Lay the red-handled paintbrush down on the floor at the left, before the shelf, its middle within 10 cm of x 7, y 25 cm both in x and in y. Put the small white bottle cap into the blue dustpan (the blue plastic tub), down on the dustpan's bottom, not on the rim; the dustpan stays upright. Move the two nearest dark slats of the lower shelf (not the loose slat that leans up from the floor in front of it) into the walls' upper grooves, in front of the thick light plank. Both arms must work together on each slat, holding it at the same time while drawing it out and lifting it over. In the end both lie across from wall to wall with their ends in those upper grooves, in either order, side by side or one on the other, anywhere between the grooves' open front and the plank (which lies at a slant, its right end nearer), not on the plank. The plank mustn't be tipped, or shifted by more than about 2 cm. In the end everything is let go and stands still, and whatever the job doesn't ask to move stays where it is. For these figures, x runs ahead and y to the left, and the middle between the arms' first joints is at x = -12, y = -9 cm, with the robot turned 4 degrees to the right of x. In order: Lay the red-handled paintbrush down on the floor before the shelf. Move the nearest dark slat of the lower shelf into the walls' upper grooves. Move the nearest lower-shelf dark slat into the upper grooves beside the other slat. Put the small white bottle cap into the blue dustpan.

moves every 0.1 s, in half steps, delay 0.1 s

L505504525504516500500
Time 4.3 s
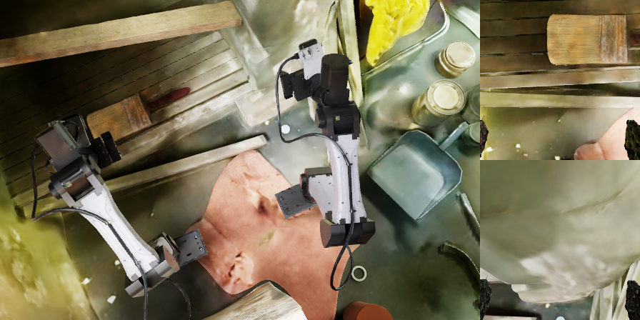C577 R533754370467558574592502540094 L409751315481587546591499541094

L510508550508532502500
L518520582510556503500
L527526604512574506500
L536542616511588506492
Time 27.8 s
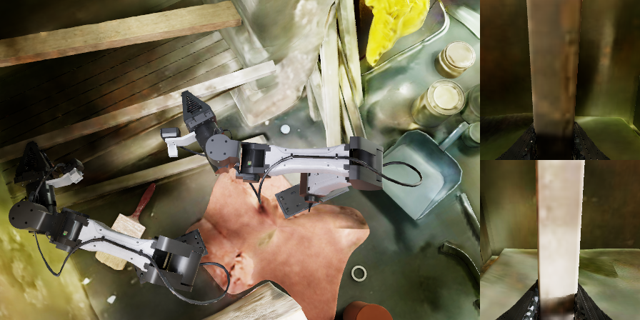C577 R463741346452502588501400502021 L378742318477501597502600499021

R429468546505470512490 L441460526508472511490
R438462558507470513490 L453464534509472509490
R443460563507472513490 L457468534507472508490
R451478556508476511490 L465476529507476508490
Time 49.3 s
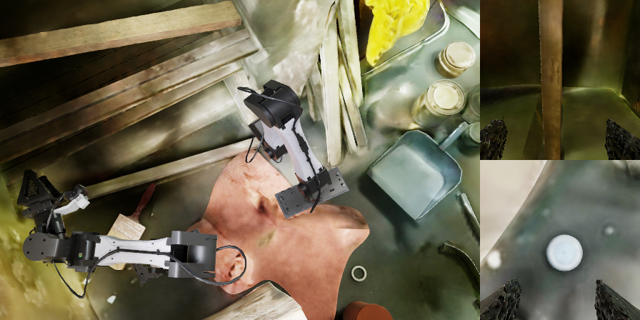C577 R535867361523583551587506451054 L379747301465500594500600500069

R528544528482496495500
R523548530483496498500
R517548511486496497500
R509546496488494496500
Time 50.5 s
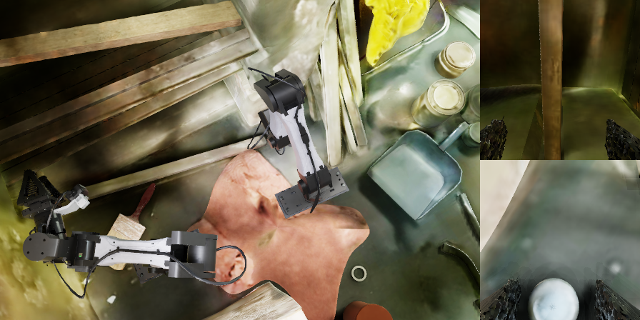C577 R540876368524586546585504448054 L379747301465500594500600500069

R498508490494496499500
R499510488494496499500
R499510488495496497500
R501510489495496497500
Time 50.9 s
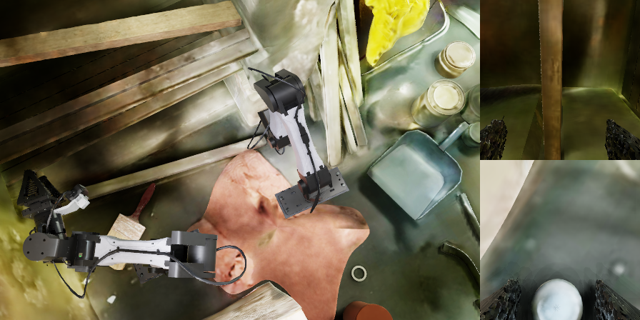C577 R540876369523585546585505448054 L379747301465500594500600500069

R502510488493496496500
R502510488493496496500
R503510486493496496500
R503510486493496496500
R503510486493496496500
R503510486493496496495
R503510486493496496495
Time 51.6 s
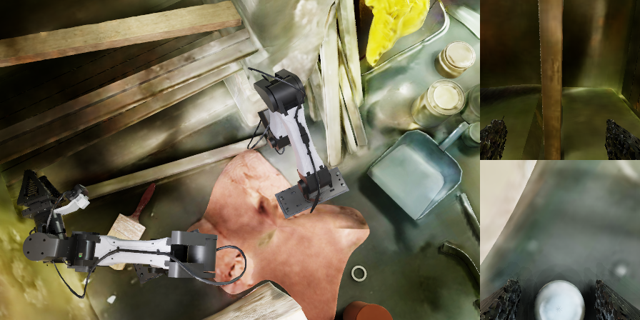C577 R539876369523585547585505448052 L379747301465500594500600500069

R503510486493496496490
R502510488493496496490
R501508489494498499490
R499508488494498499490
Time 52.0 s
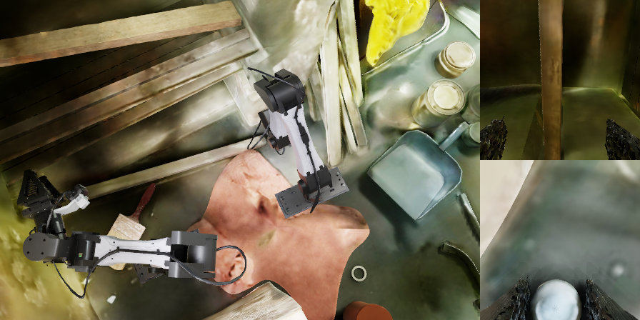C577 R540876369524585546586504449039 L379747301465500594500600500069

R499508488494498499490
R499508488494498499490
R499508488494500499490
R500508487494500499495
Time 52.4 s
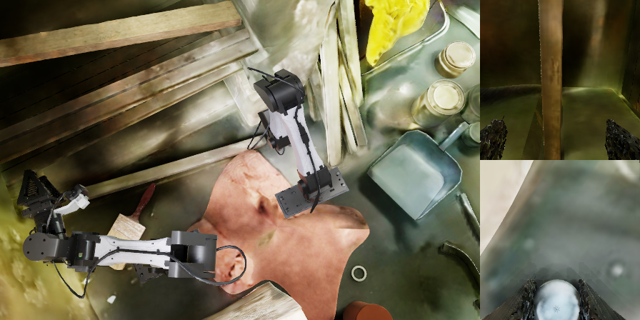C577 R540876369524585546586504449031 L379747301465500594500600500069

R500508487494500499495
R508498480493502496495
R517490473490504493505
R516472474497508492500
R518454471500512491500
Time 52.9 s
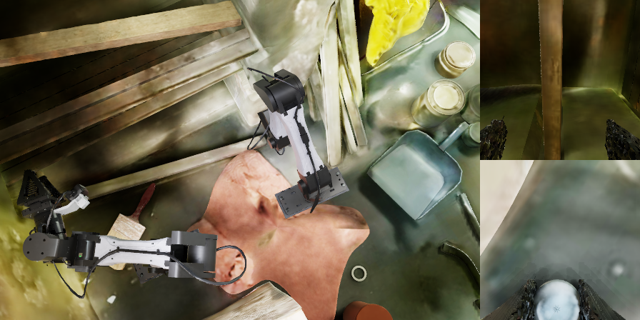C577 R540876368524586546586503449031 L379747301465500594500600500069

R513446446502512488500
R509446430503512486500
R503456416489514490500
R506462415478520495500
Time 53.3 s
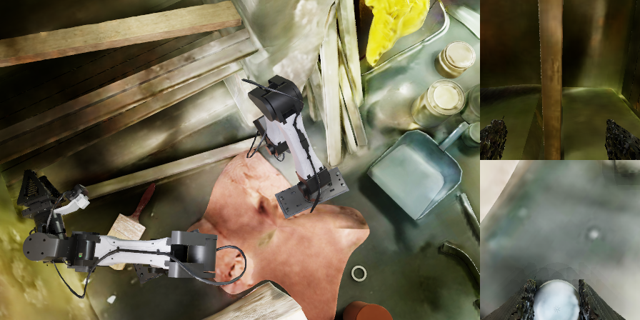C577 R538870359526586544587499450031 L379747301465500594500600500069

R510456438476528499500
R514454447473532500500
R525452439469534495500
R532448433468534492500
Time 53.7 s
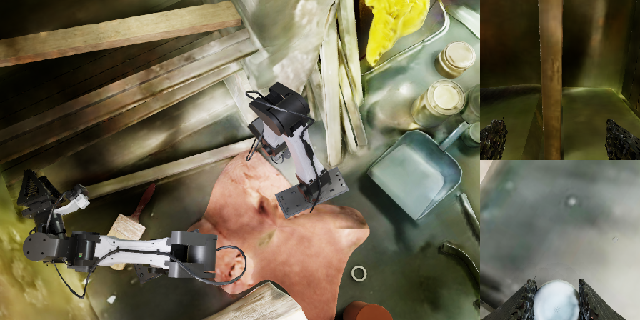C577 R537864352528590534582496443031 L379747301465500594500600500069

R535440433469536491500
R539434430469536491500
R543428430469538491500
R547422432470540489500
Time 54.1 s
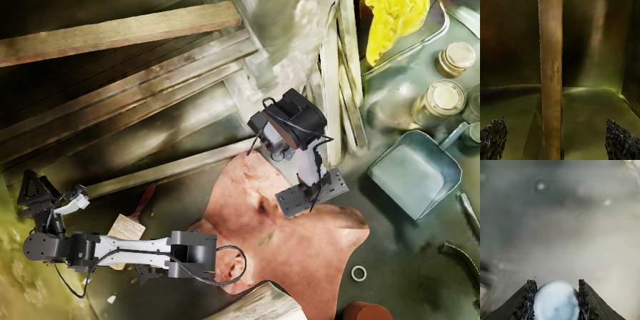C577 R539856346532592521574489434031 L379747301465500594500600500069

R550414434471544487500
R554406436471544487500
R568396447476546485500
R582386455480546483500
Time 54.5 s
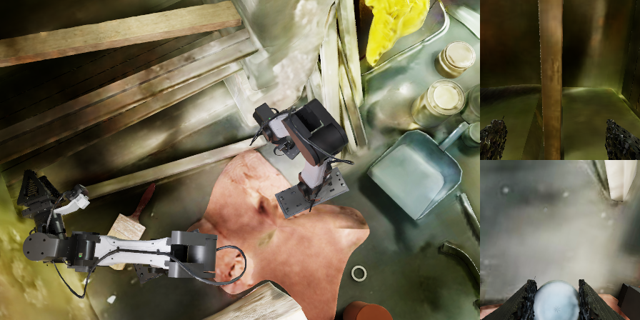C577 R544844341535593507561482423031 L379747301465500594500600500069

R599382470485550481500
R609382482491554482500
R620398490493552483500
R623412494495548484500
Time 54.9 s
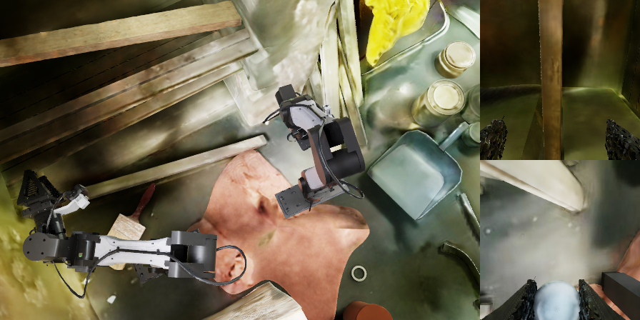C577 R557829343537593496535482408031 L379747301465500594500600500069

R629434508501544485500
R635446527511542483500
R646466527514540482500
R655482522512540481500
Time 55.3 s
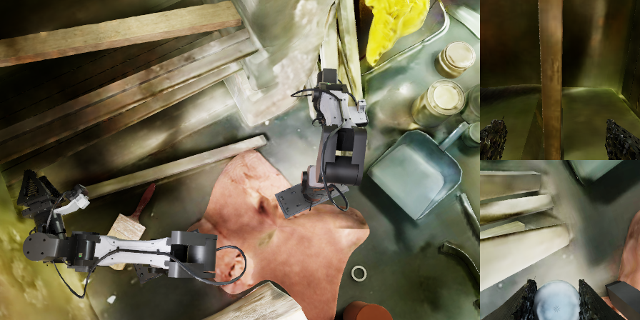C577 R577821346538592489504486401031 L379747301465500594500600500069

R665512500507540483500
R669530487504540484500
R662554467501536489500
R654568456500534491500
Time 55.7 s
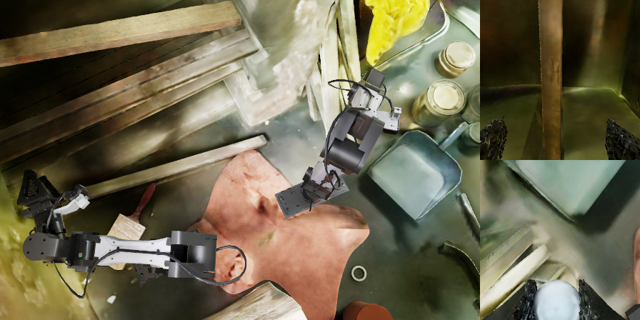C577 R601827343536591480477488403031 L379747301465500594500600500069

R643580451506530492500
R637588450511528492500
R639590451515522488500
R643592455520518483500
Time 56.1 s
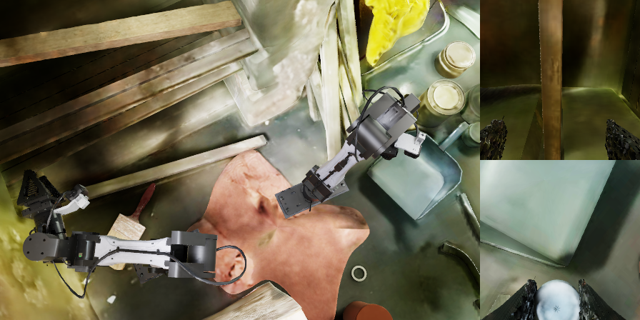C577 R620843330529591471457485411031 L379747301465500594500600500069

R650580468522512475500
R654568481526508468500
R642560495522504466500
R627556503521502468500
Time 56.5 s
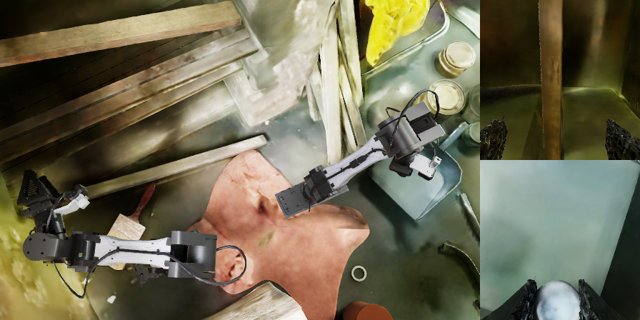C577 R638860321531592475447494415031 L379747301465500594500600500069

R585554506514500478500
R552552504507500486500
R528542503505500491500
R521536504503500495500
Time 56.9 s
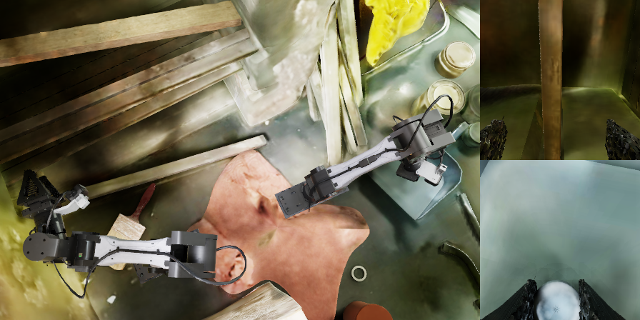C577 R647871320537591479446502416031 L379747301465500594500600500069

R519522503503500495500
R521514502503502495500
R514498498500502496500
R510488494497504496500
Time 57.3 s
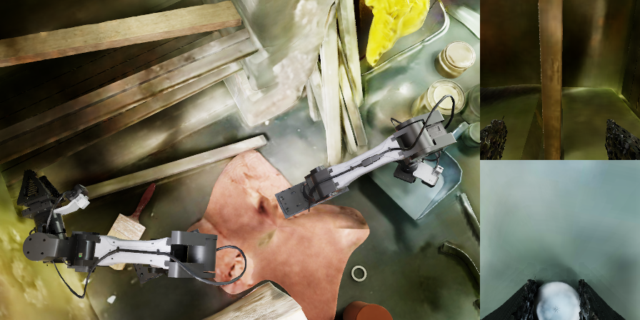C577 R647875320537591479447502415031 L379747301465500594500600500069

R510488494497504496500
R510488494497504496500
R510488494497504496500
R510488494497504496500
R511488492497504496500
R508488493
R510488494
R510488494
R510488494
R510488494
R510488494
R509488496
R508490497
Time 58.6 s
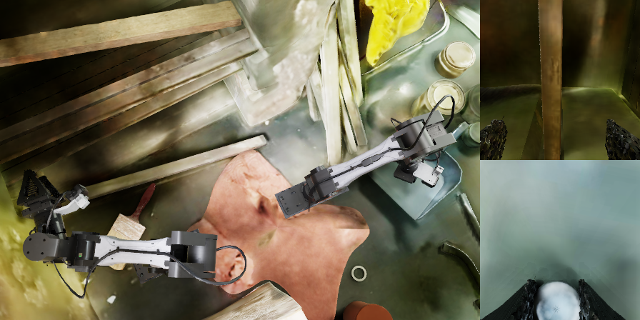C577 R647875320537590478446502416031 L379747301465500594500600500069

R510490498
R509490500
R509490500
R509490500
R509490500
R509490500
R509490500
R508490502
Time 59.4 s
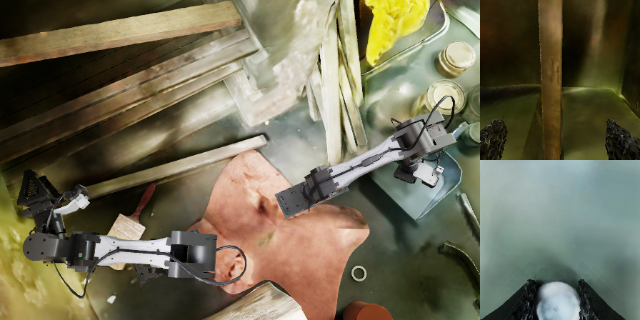C577 R647875320537590478446501416031 L379747301465500594500600500069

R507492504
R504496502
hold
hold
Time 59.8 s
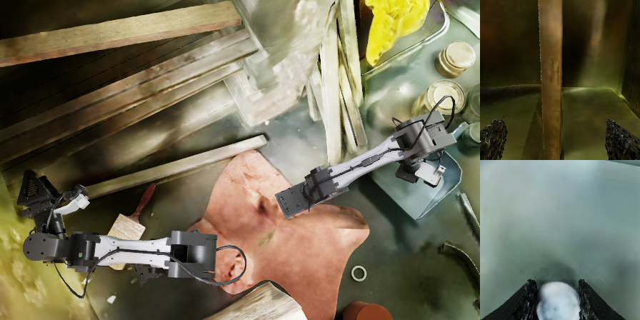C577 R648874320538590478446502416031 L379747301465500594500600500069

hold
R497500501500500500522
R497500501500500500522
R497500501500500500513
hold
